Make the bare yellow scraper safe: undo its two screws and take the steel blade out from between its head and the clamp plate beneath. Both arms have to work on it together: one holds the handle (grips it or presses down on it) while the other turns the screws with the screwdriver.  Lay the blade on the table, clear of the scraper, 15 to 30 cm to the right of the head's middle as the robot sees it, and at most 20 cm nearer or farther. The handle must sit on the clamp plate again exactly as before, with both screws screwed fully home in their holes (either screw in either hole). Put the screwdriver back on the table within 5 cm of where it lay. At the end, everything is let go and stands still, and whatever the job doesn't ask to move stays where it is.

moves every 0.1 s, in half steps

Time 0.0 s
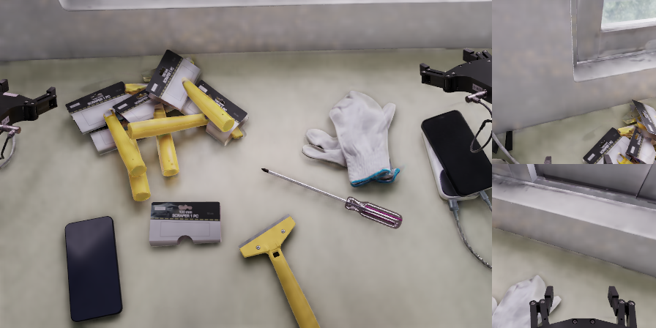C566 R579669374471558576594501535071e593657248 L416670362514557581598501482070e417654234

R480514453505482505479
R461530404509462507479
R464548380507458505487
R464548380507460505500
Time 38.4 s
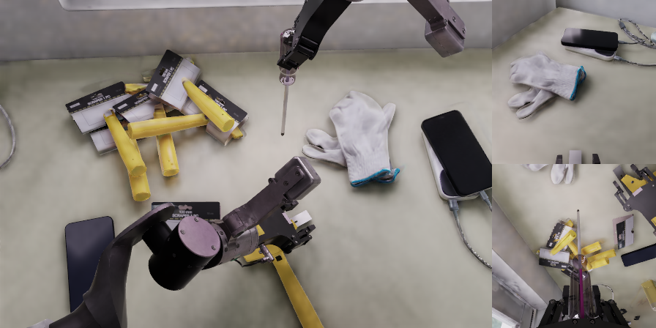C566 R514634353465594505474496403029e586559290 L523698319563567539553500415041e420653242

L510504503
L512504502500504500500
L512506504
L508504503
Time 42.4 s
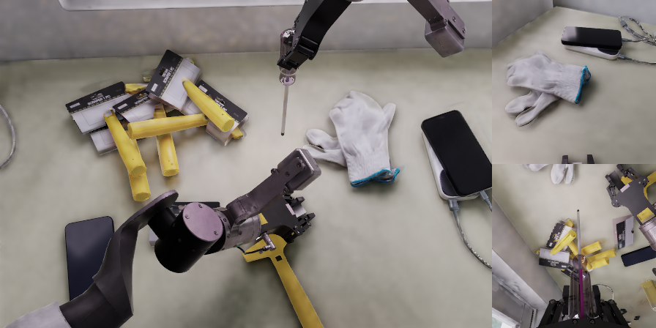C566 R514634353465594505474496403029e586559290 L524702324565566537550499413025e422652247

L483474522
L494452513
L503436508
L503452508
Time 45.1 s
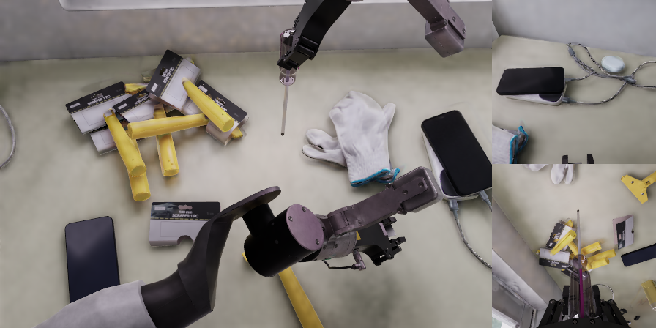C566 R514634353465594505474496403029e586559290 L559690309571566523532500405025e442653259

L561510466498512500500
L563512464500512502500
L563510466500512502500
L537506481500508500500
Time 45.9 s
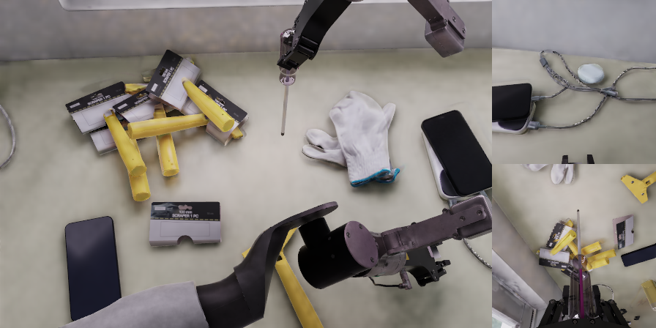C566 R514634353465594505474496403029e586559290 L576696303573566517523500403025e454653261

L515524492e511494510
L513520494e509492509
L506514499
L502514498
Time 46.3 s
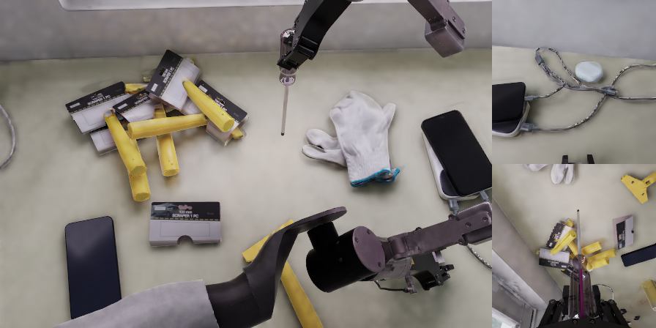C566 R514634353465594505474496403029e586559290 L578699302573567517523500403025e456652262

L500514498
L500518498
L501514496
L499512494
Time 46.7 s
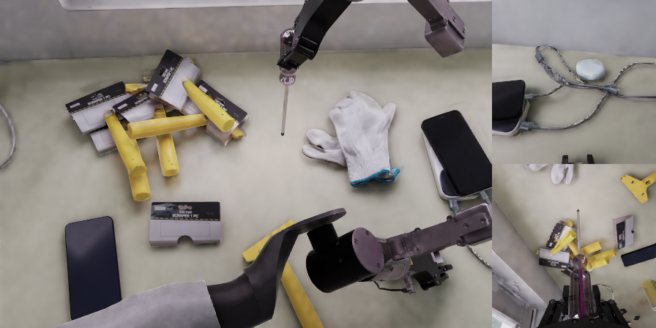C566 R514634353465594505474496403029e586559290 L578701302572567517523500403025e457652262

L499510496
L499510496e497494508
L499508496e497494508
L496506501
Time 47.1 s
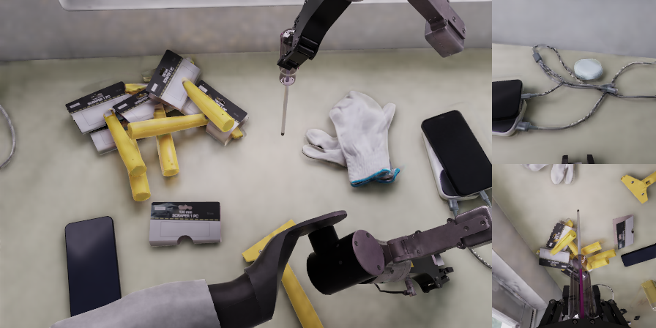C566 R514634353465594505474496403029e586559290 L578701301573567517523500403025e456652263

L496506501
L498504500
hold
hold
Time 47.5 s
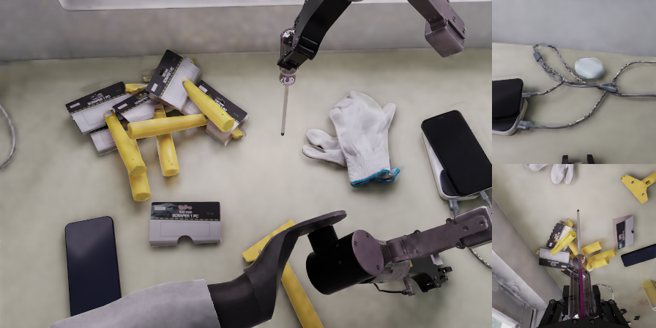C566 R514634353465594505474496403029e586559290 L578702302572567517523500403025e456652263

L500502500498502500514
L500502500498502500511
L500500502500500500507
hold
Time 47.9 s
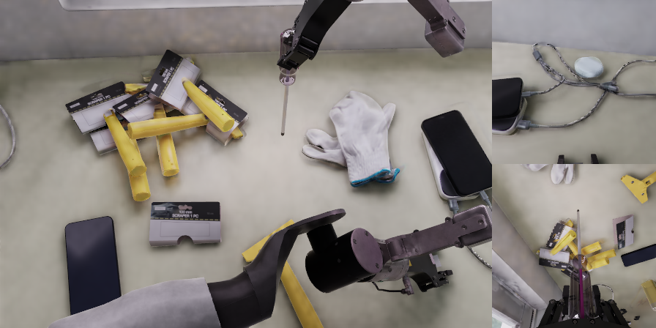C566 R514634353465594505474496403029e586559290 L578702302572567516522499403036e456651263

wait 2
L500490498
L500484498
L490464503
L477450505
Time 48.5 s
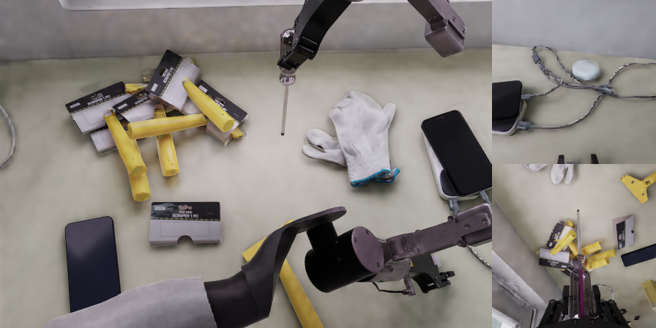C566 R514634353465594505474496403029e586559290 L577697301572567515522499402036e455651263

L485466506
L495488505
hold
hold
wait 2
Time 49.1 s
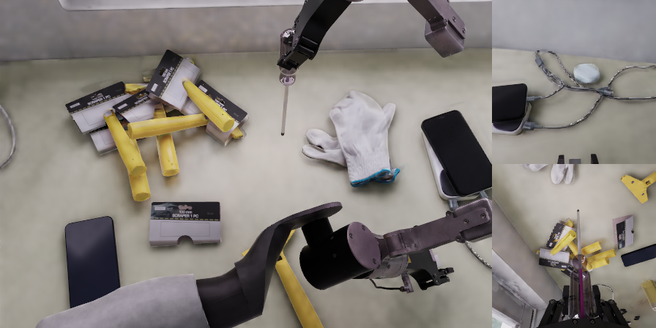C566 R514634353465594505474496403029e586559290 L576695301573567516522499402036e453651264

hold
hold
hold
hold
L462492497500500500469
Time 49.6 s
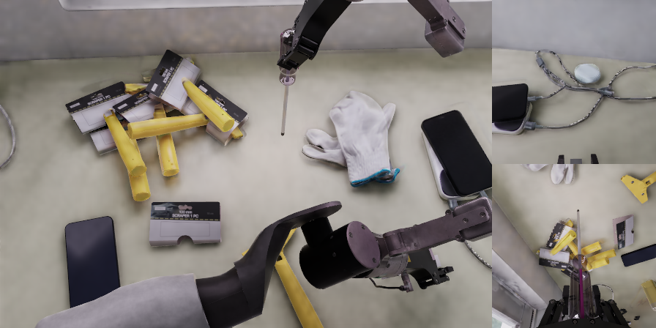C566 R514634353465594505474496403029e586559290 L574694301573567516522499402031e451651264

L424484496500500500469
L388482495500500500481
L374478491
L361482495
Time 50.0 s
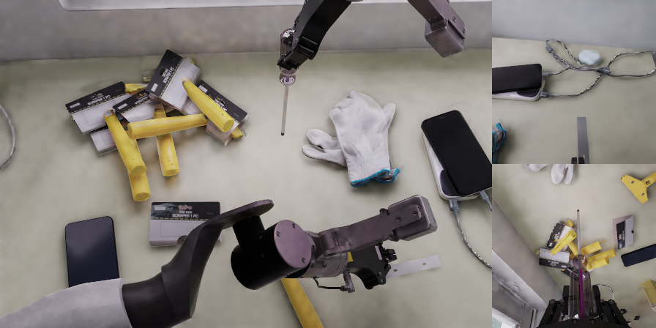C566 R514634353465594505474496403029e586559290 L552689300573567516522499402001e431648260

L357484496
L360494505496494499500
L367502510490490499500
L378506509478478497500
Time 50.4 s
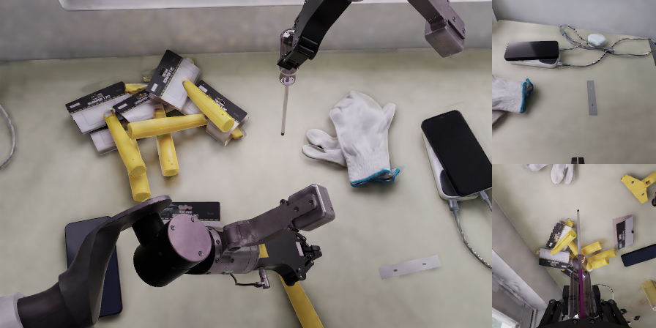C566 R514634353465594505474496403029e586559290 L524688302573566516527493404001e409641250

L385506510470470496500e443486428
L402506507462464495500e463498430
L419506505457458492500
R500500468500494500490 L455504504457454492500
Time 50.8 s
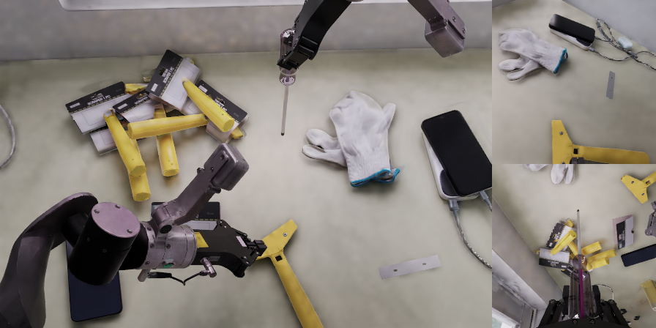C566 R514634352466594505475496403029e587559289 L505688304571568517552466422001e402641238

R501500437500488500490 L486506500453454491500
R502504413500480502490 L512506498451454487500
R502510399500476502490 L513512506451452489500e552550477
R501520393500476502490 L519518507453454489500e542534492
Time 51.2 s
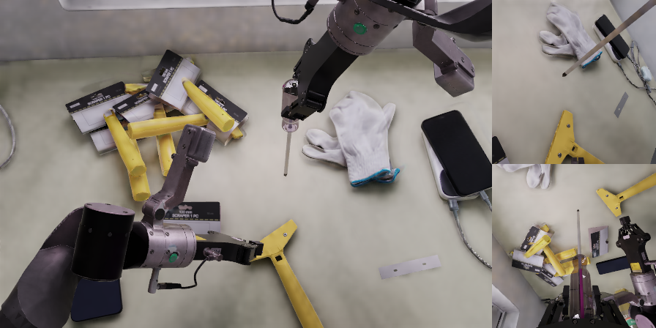C566 R514637334465594499489495401029e595558285 L506690304570569517570440461001e410650232

R501524393500476502490 L516522512455456492500
R501526405500478500490 L521522509457458490500
R501526421500480500490 L521522511461460493500
R500526458500490502490 L519520509467468493500e521512507
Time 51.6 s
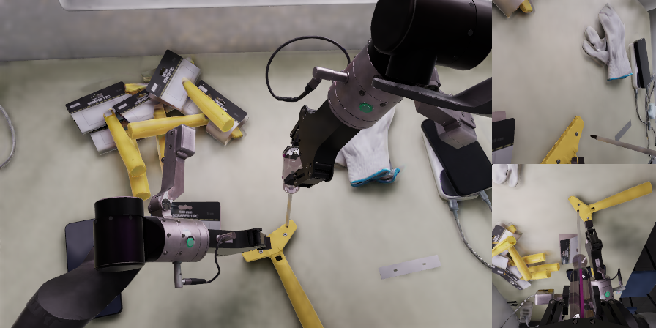C566 R514642316465594494504495400029e602558282 L510694307569571517571430503001e418655232

R500524488 L515516508473474494500e517508506
R500518498 L508512503484486498500
R500512498 L506504501
R502506498
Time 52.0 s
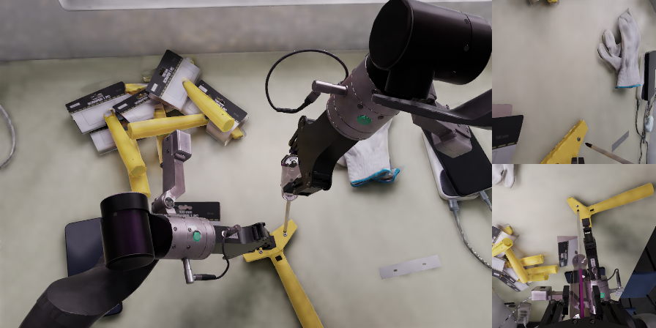C566 R514645316465593494504495400029e602560282 L511695307569571516569430516001e420656233

hold
hold
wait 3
R500502502 L500510500
R501502506 L502518500
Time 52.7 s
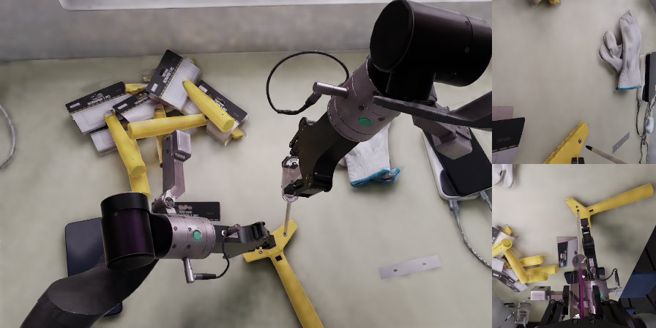C566 R514646316465593494504495400029e603560282 L511697308569571517569429517001e420656232

R501506504 L503524496
R500508502 L503524494
R500508500 L499524496
R500506500 L496520497
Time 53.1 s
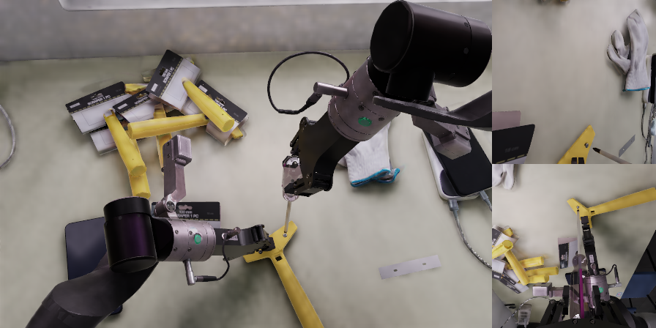C566 R515647316465593494504495400029e602561282 L511700308569570517568429516001e420657232

R500506500 L494516497
R500506500 L490520497500500502505
R500506500 L488524496500500502505
R498506498 L485528494497500504505
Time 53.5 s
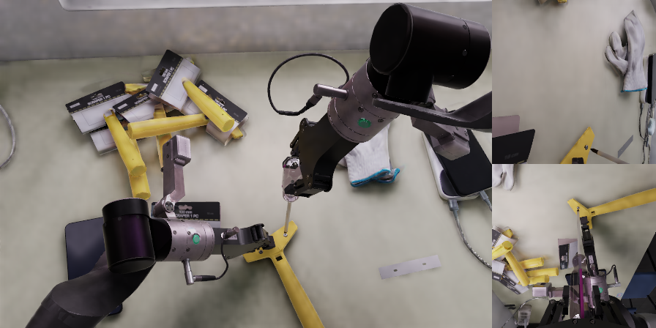C566 R515648316465593494504495400029e602561283 L511701309571568518567427515000e420657231

R498504498 L485528492497500506505
L485526492497500506505
L485526492497500506505
L485526492497500508505
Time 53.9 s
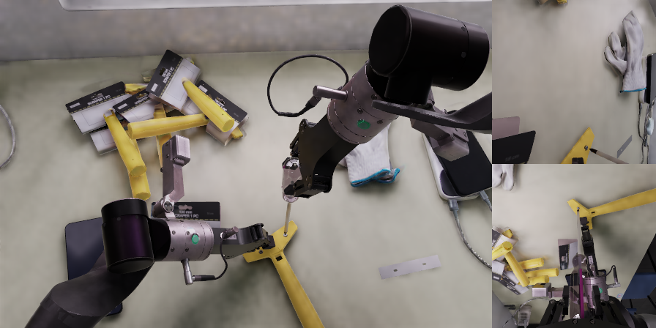C566 R515648316465593494504495400029e602561283 L511701309571568518566427515000e420657231

L485526492495500507505
L485526492495500507505
L485526492497500508505
L485526492497500508505
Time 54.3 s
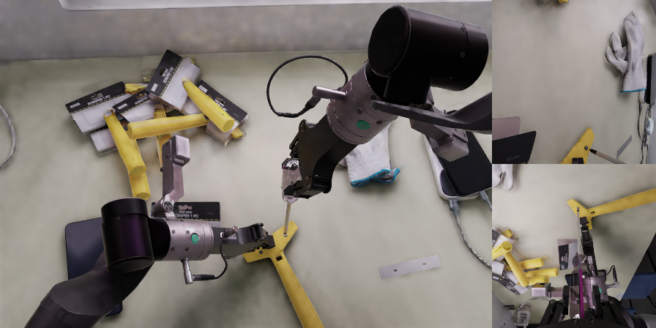C566 R514648316465593494504495400029e602561283 L511701309571568517566427515000e420657232

L485526492497500508505
R502502500 L485526492497500508505
L485526492497500508505
R502502500 L485526492497500508505
R502504500 L485526492497500508505
R502504502 L485526492497500508505
L485526492497500508505
L485526492497500508505
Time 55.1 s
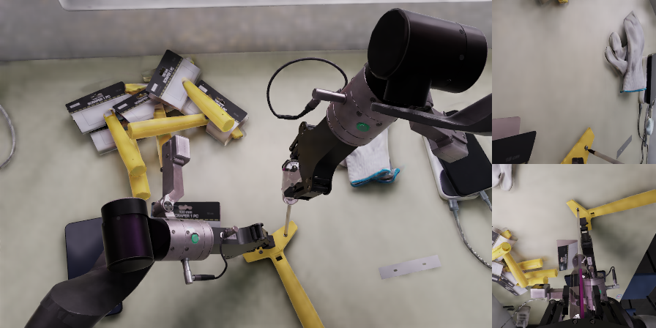C566 R515649316465593494504495400029e602562283 L511701309571568517566427515000e420657232

R500500502 L485526492497500508505
R500502502 L485526492497500508505
L485526492497500508505
L485526490497500508505
R500502500 L485526492497500508505
R500504500 L485526492497500508505
R500504500 L485526492497500508505
R502504500 L485526492497500508505
R502504500 L485526492497500508505
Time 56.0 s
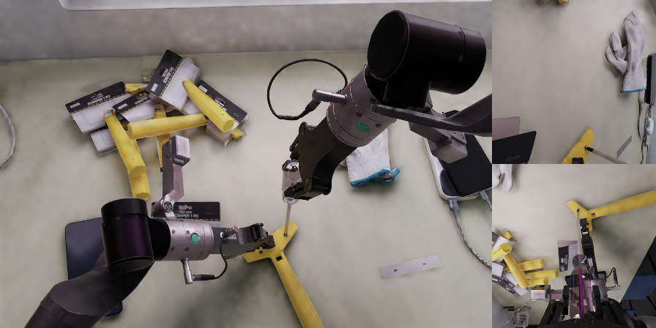C566 R515650316465593494504495400029e602562283 L511701309571568517566427515000e420657232

R502504500 L485526490497500508505
R504504501 L485526490497500508505
R504504499 L485526492497500508505
R504504499 L485526492497500508505
R502504500 L485526490497500508505
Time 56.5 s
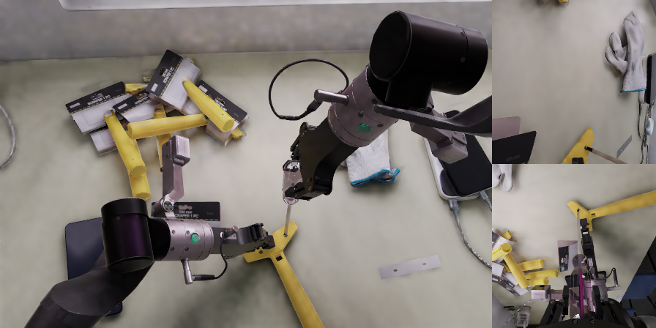C566 R515650316464593494504495400029e603562283 L511701309571568517566427515000e420657232

R502502500 L485526492497500508505
R502502498 L485526492497500508505
R502502500 L485526490497500508505
R502502500 L485526492497500508505
L485526492497500508505
R502502500500508498490 L485526490497500508505
R502504500500516498490 L485526490497500508505
R502504498500526498490 L485526492497500508505
R502502498500534498490 L485526492497500508505
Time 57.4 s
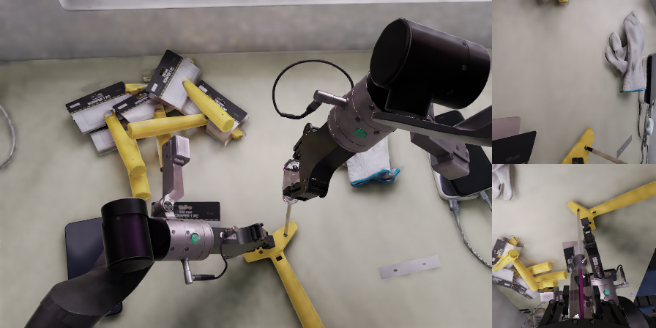C566 R515650316465594500488495401029e604563283 L511701309571568517566427515000e420657232

R502502498500536498490 L485526490497500508505
R502502498501536496490 L485526490497500508505
R502504498501534496490e497484495 L485526492497500508505
R502504498500534498490e491472493 L485526490497500508505
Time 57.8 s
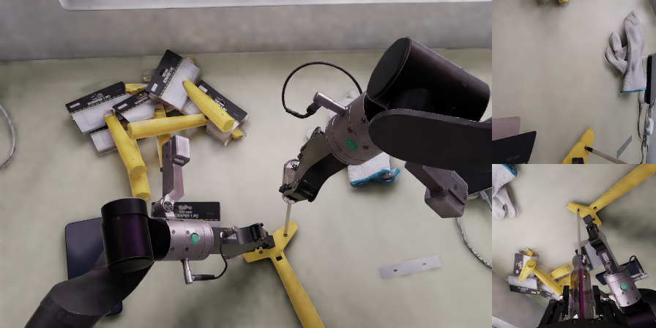C566 R515650317467594509461495408029e605563282 L511701309571568517566427515000e420657232

R505502497501534496490 L485526490497500508505
R505502497501534496490 L485526490497500508505
R503502496501534496490 L485526490497500508505
R503502496501536496490 L485526490497500508505
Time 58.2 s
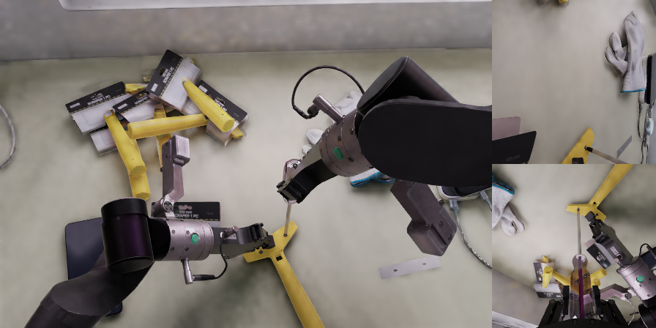C566 R515650317472594518437496422029e602558281 L511701309571568517566427515000e420657232

R503502496501536496490 L485526490497500508505
R503502496501534496490 L485526490497500508505
R501502496501534496490 L485526490497500508505
R501502494501534496490 L485526490497500508505
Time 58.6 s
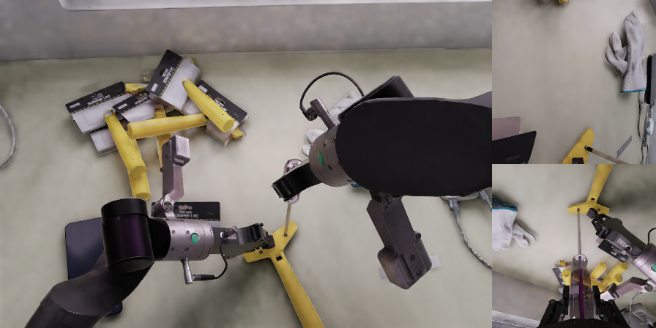C566 R515650317480594526418498443029e597553281 L511701309571568518566427516000e420657231

R501504494501534496490e481496509 L485526490497500508505
R501502496501534496490e480502511 L485526490497500508505
R501502496498534498490 L485526490497500508505
R501504496498536498490 L485526490497500508505
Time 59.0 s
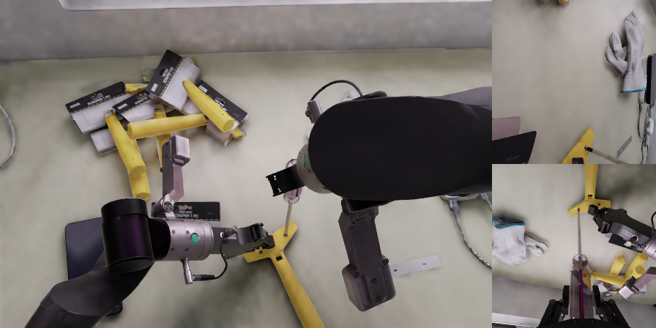C566 R516650317489595530406499467029e592552282 L511701309571568518566427516000e420657231

R499504496500536498490 L485526490497500508505
R499502494501534496490 L485526490497500508505
R499502494498526498490 L485526490497500508505
R499502496498520498490 L485526490497500508505
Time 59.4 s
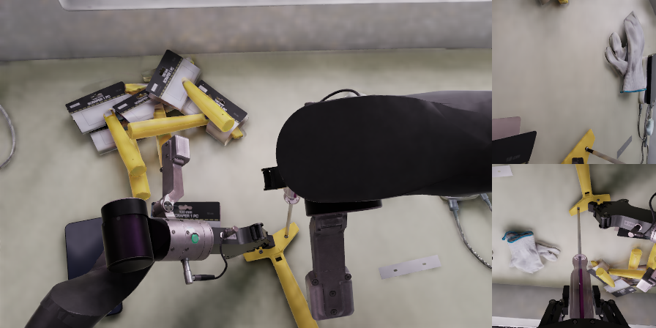C566 R516650317497595532401501490029e587550283 L511701309571568518566427516000e420657231

R499502496498510500490 L485526490497500508505
R497502495 L485526490497500508505
R497502495 L485526490497500508505
R497502495 L485526490497500508505
R499502496 L485526490497500508505
R499502496 L485526490497500508505
R497502495 L485526490497500508505
R497502495 L485526490497502508505
R496498497500488502490 L485526490497502508505
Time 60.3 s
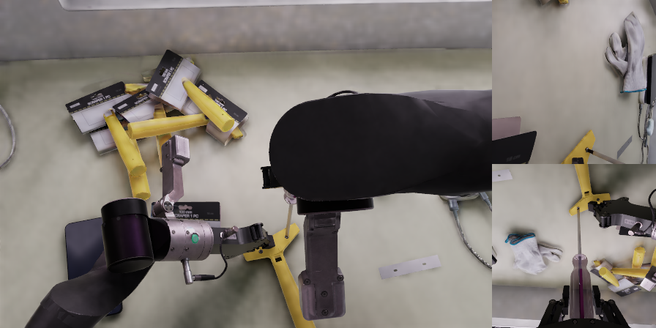C566 R516650317498595532401501490029e586550284 L511701309571568518566427515000e420657232

R496496501498476502490 L485526490497500508505
R498490500498484502490 L482508502497500508505
R498484500 L478492513497500508505
R496476499500496502490 L485476508499500504505
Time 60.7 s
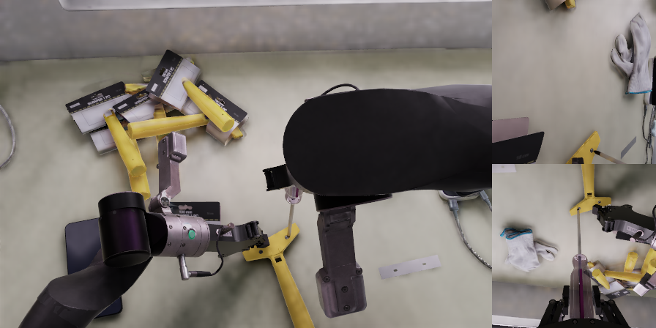C566 R516649317495595531402501480029e589550283 L509700310569570516568429517000e420656232

R494472499502492502490 L500460498503498496505
R494478501501472504490 L515470476506494487505
R492488499501454504490 L526486459507490481505
R494494497499444506490 L534500442507486477505
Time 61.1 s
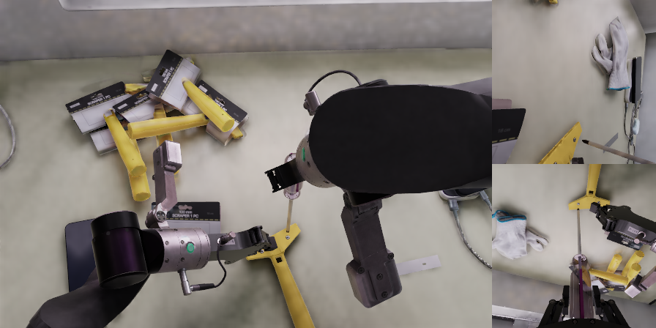C566 R515646317486595529411500455029e595552281 L512694306575561525559421517000e419656224

R493498493497436506490 L537502438508486473505
R486498486497432506490 L538506433506488475505
R476496483499430508490e542568516 L535508438505486476505
R471496478497430508490e533574523 L529506448503490480505
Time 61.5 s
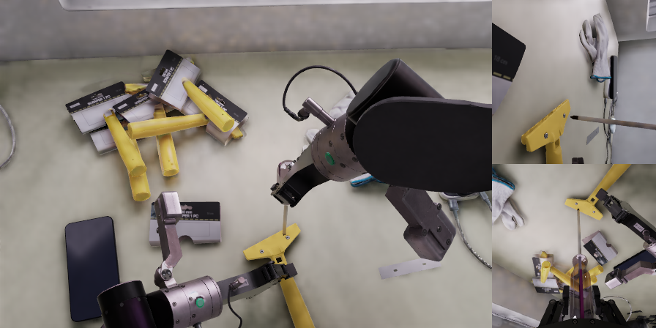C566 R512646314471594517447499415029e603561282 L519694295582545536542411517000e420656208

R467498475495432507490 L524510457500494484505
R467498475497440508490 L513508478501496492505
R469498476497444508490 L506514487498500498505
R474498480495462505490e481482505 L503512496500502498505
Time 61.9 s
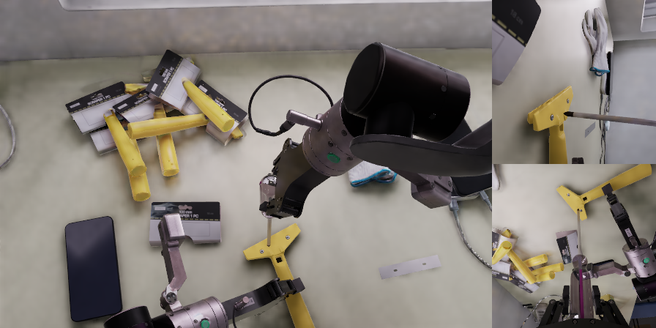C566 R507646309463593500488495401029e604571286 L522696291583541538537409517000e420656203

R480498487497478504490e476460501 L501514496500502500505
R494500501502490498490 L498514498500500500505
R496502501 L499516496500500502505
R496500499 L497520495500500502505
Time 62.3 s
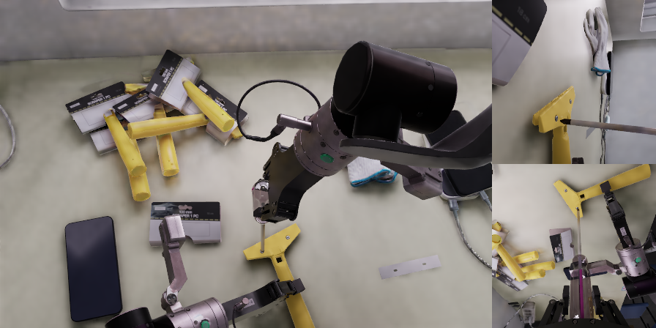C566 R505647308464593498494495400029e601567286 L522697292584539539535408516000e420656203

R496500499e493478493 L493526493500500502505
Re493478493 L493524493497502504505
R500496502 L493524493497502506505
R498496500 L493522493497500506505
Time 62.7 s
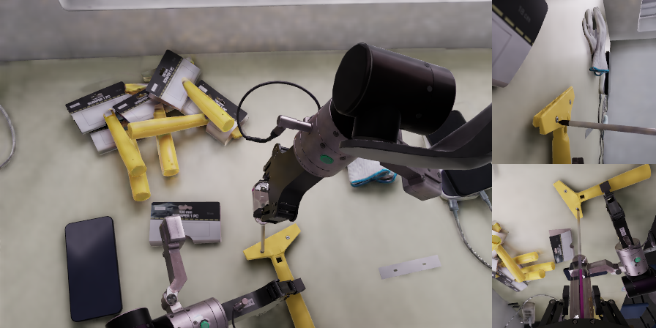C566 R505648308464593498494495400029e601565286 L522697292584537539534407516000e421656204

R496496499 L493522493497500506505
R498496500 L493522493497500506505
R498496500 L491522493497500506505
L491522493497500506505
L493522493497500506505
L493522493497500506505
L491522493497502506505
R500500502 L491522493497502506505
R501502504 L491522493497500506505
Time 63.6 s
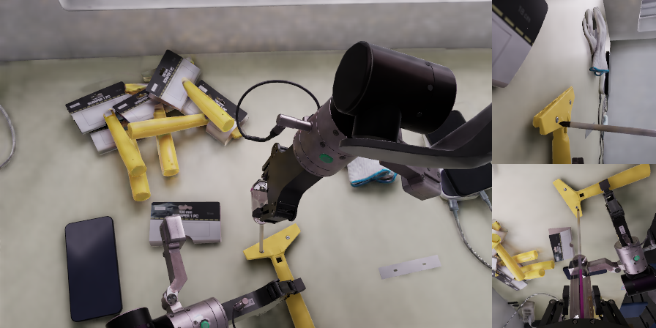C566 R505647309463593498495495400029e601564286 L522697292584537539534407516000e421656204

R501502504 L491522493497500506505
R502504502 L491522493497500506505
R502504500e493482495 L491522493497500506505
R502504500e493478493 L491522493497500508505
